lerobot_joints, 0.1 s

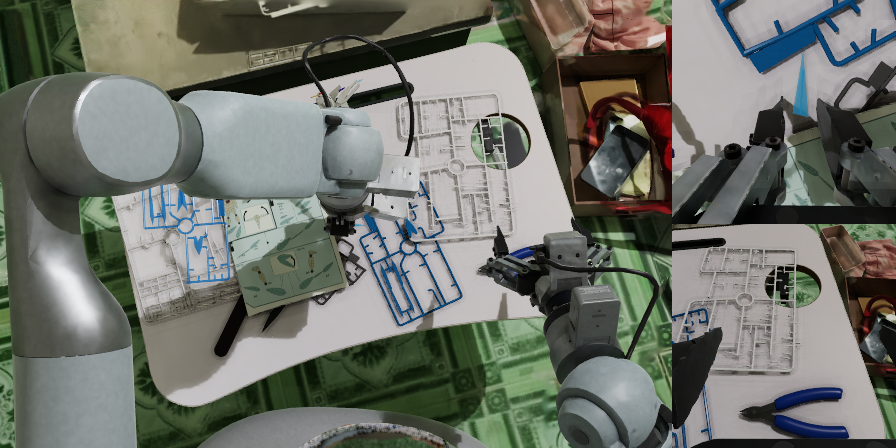R joints -80 36 16 138 61 -32 41, 413 -209 138, 79 12 -60, 16 -99 2, 92. L joints -48 -84 116 -90 -83 33 20, 432 34 11, 0 -1 -100, -100 3 0, 20. Camera 124 25 1207, 25 2 -97, 7 -100 0
{"right_j1.pos": -80.3, "right_j2.pos": 36.2, "right_j3.pos": 15.9, "right_j4.pos": 137.6, "right_j5.pos": 60.8, "right_j6.pos": -31.9, "right_j7.pos": 40.7, "right_grip.pos": 100, "left_j1.pos": -48.0, "left_j2.pos": -84.0, "left_j3.pos": 115.7, "left_j4.pos": -90.2, "left_j5.pos": -82.7, "left_j6.pos": 32.8, "left_j7.pos": 19.7, "left_grip.pos": 22}

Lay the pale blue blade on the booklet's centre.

{"right_j1.pos": -80.3, "right_j2.pos": 36.2, "right_j3.pos": 15.9, "right_j4.pos": 137.6, "right_j5.pos": 60.8, "right_j6.pos": -31.9, "right_j7.pos": 40.7, "right_grip.pos": 100, "left_j1.pos": -47.5, "left_j2.pos": -84.1, "left_j3.pos": 115.8, "left_j4.pos": -89.9, "left_j5.pos": -82.6, "left_j6.pos": 32.7, "left_j7.pos": 19.5, "left_grip.pos": 3}
